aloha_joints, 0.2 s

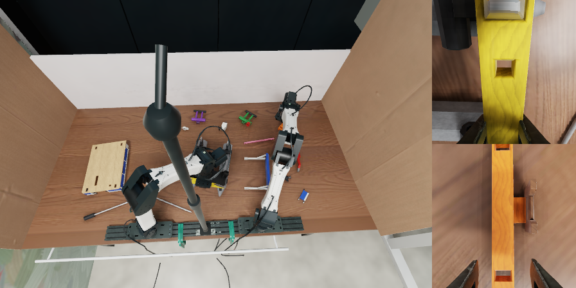R joints -19 141 125 -45 11 20, 547 -476 84, 38 -33 -86, -67 -74 -1, 40. L joints -54 101 76 -65 0 48, 189 -7 102, 1 1 -100, -98 21 0, 24. Camera -149 -35 1010, 51 -3 -86, -5 -100 0
[-0.941, 1.768, 1.324, -1.130, -0.007, 0.839, 0.25, -0.339, 2.456, 2.178, -0.790, 0.184, 0.358, 0.42]

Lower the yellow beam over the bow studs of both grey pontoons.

[-0.939, 1.803, 1.285, -1.087, 0.003, 0.832, 0.00, -0.339, 2.456, 2.178, -0.790, 0.184, 0.358, 0.41]
